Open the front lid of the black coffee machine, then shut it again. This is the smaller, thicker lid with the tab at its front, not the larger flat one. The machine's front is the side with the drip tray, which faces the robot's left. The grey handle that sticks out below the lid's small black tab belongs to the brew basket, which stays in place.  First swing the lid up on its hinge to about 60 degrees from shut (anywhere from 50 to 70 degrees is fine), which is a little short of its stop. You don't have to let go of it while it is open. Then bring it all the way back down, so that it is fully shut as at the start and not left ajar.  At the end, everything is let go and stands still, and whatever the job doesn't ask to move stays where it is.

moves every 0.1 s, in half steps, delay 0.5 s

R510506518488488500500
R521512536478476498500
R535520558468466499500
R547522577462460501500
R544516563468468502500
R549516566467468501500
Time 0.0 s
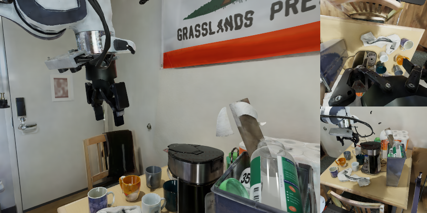C507 R467527366508599511426498567088e366456289

R552514566464466502500
R542506551471472501500
R545508562468470502500
R550510565467466501500
R543506553471472501500
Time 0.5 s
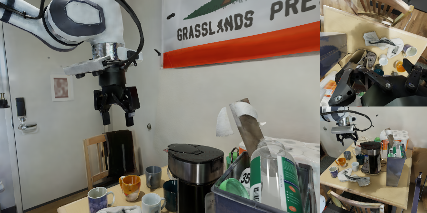C507 R472532377509600496415509552088e376455300

R547510563469470500500
R551512567467466501500
R542506555471472501500
R545510564469470500500
R551512567467466501500
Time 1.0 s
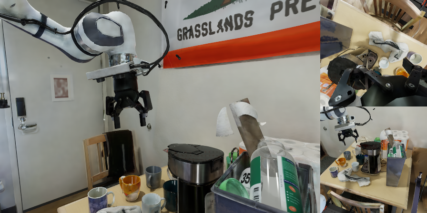C507 R479536388512598481407517533088e389456313

R543504553473474502500
R543508561469472500500
R548510564467468501500
R553512571461462500500
R554516577458460500500
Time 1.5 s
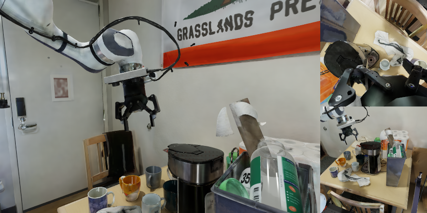C507 R485540398517593468403522512088e399461327

R554518577458460500500
R554516574458460500500
R541508552469472500500
R538504546472472500500
R535500539472474500500
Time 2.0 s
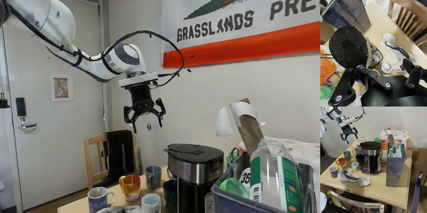C507 R492543408526585455403522487088e407470341

R532494533474476501500
R528496531474476501500
R526498527475478499500
R524498522477478500500
R521496519478480498500
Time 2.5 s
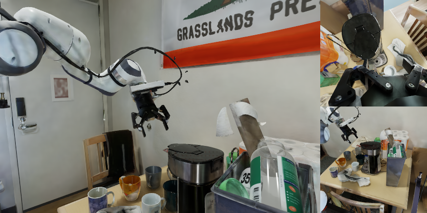C507 R499548417537575446409518463088e411482354

R515492514482486499500
R517492510480482498500
R518494509475478499500
R518496506473476498500
R513496505480482498500
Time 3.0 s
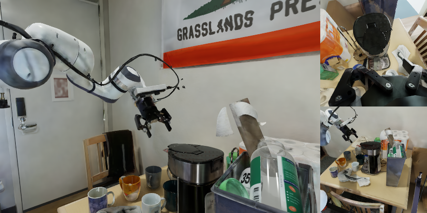C507 R502550422545568442415512448088e412488359

R510496503487488499500
R508492502492492498500
R509490501496494500500
R507490500
R506492501
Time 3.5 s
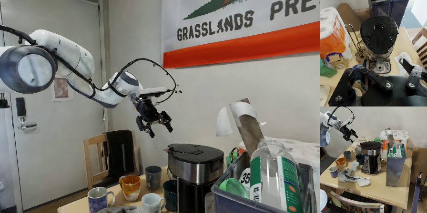C507 R504551423552561440421506438088e412490362

R506492501
R503494502
R501496503
hold
hold
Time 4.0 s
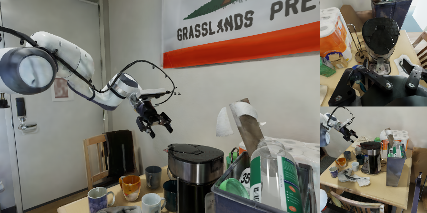C507 R505551423553559439423504437088e411491362

hold
hold
hold
R511512486494504499480
R520524475489506496480
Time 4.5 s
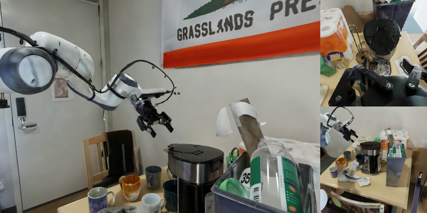C507 R505550424554559440424504435088e411491362

R519524476489506496483
R522532476489506496492
R518532478490506497500
R516528481490506497500
R515524483492506498500
R514522485492506498500
R513520487494506499500
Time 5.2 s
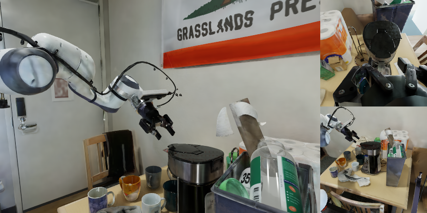C507 R508552420554556437423503436068e412492363

R511518486495506497500
R511518486497506498500
R511518486497506498500
R509516489
R507514492
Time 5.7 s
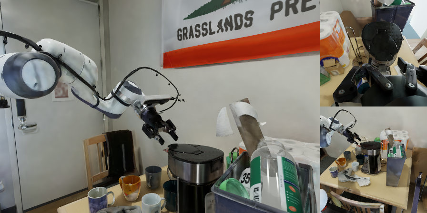C507 R511555417554552434422501437068e413494364

R503512495
R502510497
R502510497
R502510497
R501506498
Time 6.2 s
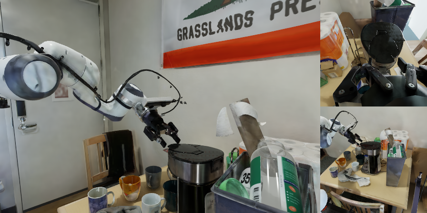C507 R513557415554551432422500438068e414495364

hold
hold
R498498503
R498498503
hold
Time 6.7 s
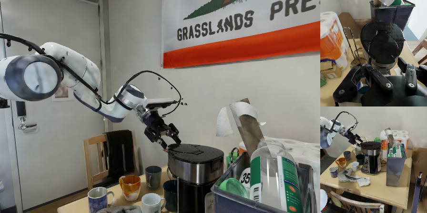C507 R513558414553550432421500438068e414496364

hold
R500500500500500500460
R498498499500500500460
R498498499500500500460
R498498499500498500460
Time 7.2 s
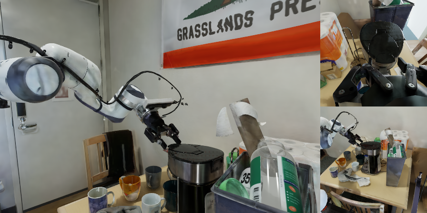C507 R513558415553550431421500439068e415497364

R500492500504498505460
R500486500509498508460
R501470498520498517460
R501454498531498526490
R503440495543498533490
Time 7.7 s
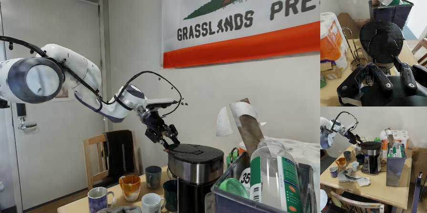C507 R513558415552550431420500440051e415497364

R506432490549498539490
R509432485551496540490
R511434481552496538490
R513440478550494537490
R514444476550494537490
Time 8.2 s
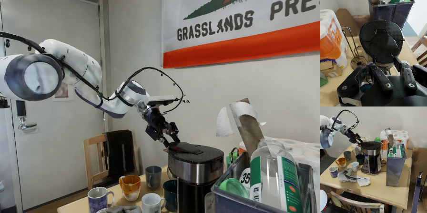C507 R513554415548560436420500440051e416493360

R516450473548494536490
R517452471548494533490
R517458471544494531490
R517462471543494530490
R517468471539494528490
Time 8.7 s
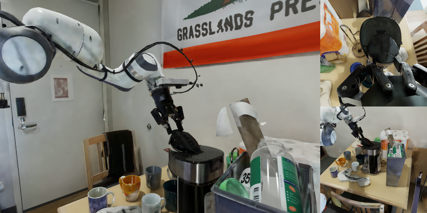C507 R516542412529586459419500441051e420483349

R518472474537494524490
R515478479532496521490
R513484482526496518490
R507490488518496513490
R503496495510496506490
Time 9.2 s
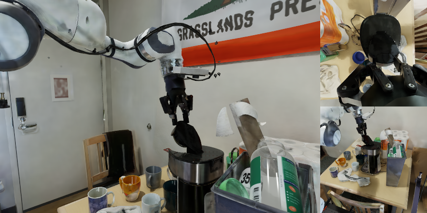C507 R519534407511598484419499441051e424478338

R500500500505496503490
R499500502503496502490
R499500502503496502490
R493506508498496496490
R489512514489496491490
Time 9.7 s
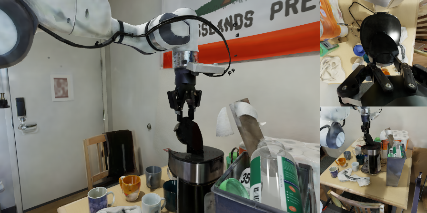C507 R522531403501600499419500441051e427478333

R481522524476496481490
R473532533465496472490
R469542537456496464490
R468548539453496462490
R471552534454496463490
R474552529454496463490
R479550523458496465490
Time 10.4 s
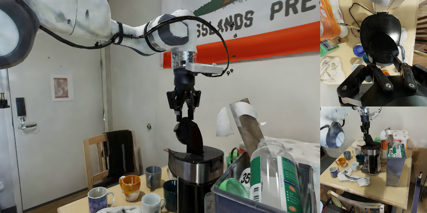C507 R521532405506599491420499441051e425478336

R483548518458496468490
R486544512460498469490
R488540509462498470490
R490536506465498472490
R492532502467498473490
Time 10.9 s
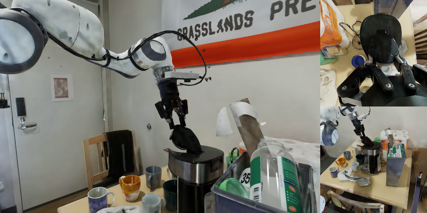C507 R516541412527590464420500440051e420481345

R493528500469498477490
R496524500471500478490
R497522498473500479490
R497520498475500480490
R498516496476500481490
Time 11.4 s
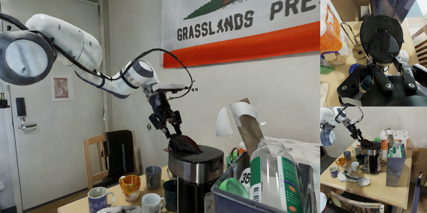C507 R514550415541574447420500439051e417486354

R498514496480500483490
R500506496485500486490
R500504496485502486490
R500504496485502486490
R500506496483502485490
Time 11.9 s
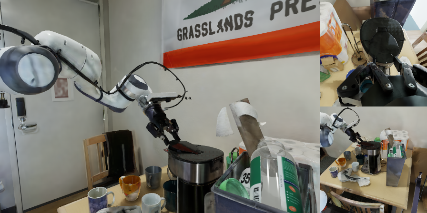C507 R513556415548561437421500439051e416492360

R500508496483502485490
R500508496487502487490
R500508496491502492490
R500510496494502494490
R500510496496502495490
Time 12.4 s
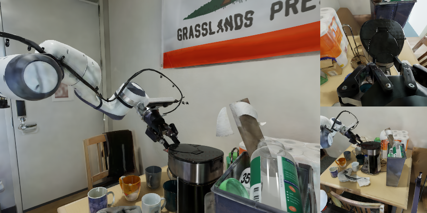C507 R513558415552553433421500439051e415495363

R500510496496502495490
R500510496496502495490
R500510496496502495490
R500510496
R500506496498502496538
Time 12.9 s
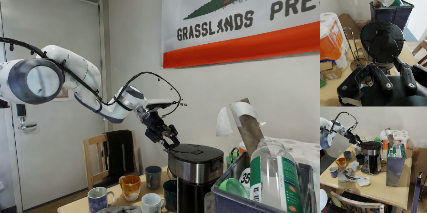C507 R513558415553548431421499439051e414498365

R499504497498502496538
R496500500498502496538
R494494506498500496531
R484464516499500495523
R475438527499500495514
R469408528499500495506
R469390528
R480414518
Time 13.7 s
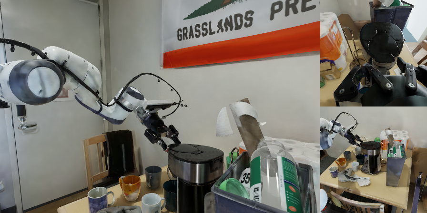C507 R513559415553548430421499439074e414498366

R489442510
R496470502
R500484500
R498486499
R497488501
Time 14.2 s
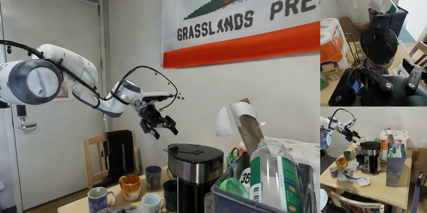C507 R508547419553547430420500440088e412498366

R497488501
R497490501
R497492501
R500494500
R501496498
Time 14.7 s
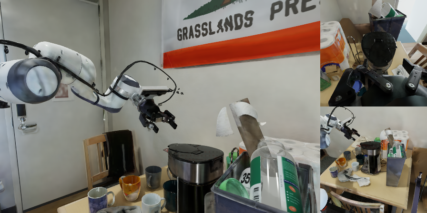C507 R508544419553547430420500440088e411498367

hold
hold
hold
hold
hold
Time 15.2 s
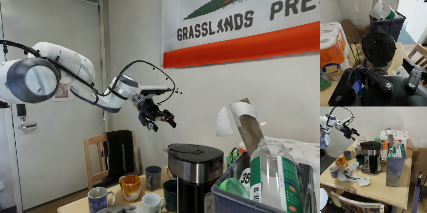C507 R508543419554546430421500439088e411497367

hold
hold
hold
hold
hold
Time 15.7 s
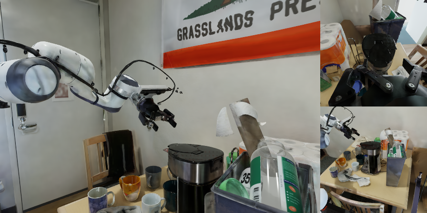C507 R508542419554546430421500439088e411497367

hold
hold
hold
hold
hold
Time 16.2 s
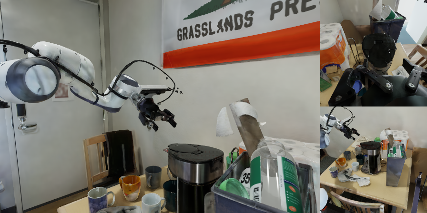C507 R508543419554546430421500439088e411497367

hold
hold
hold
hold
hold
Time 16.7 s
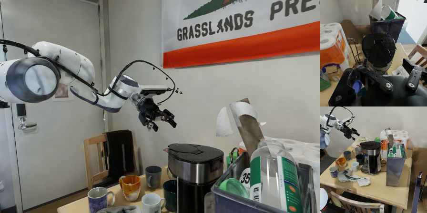C507 R508543419554546430421500439088e411497367

done
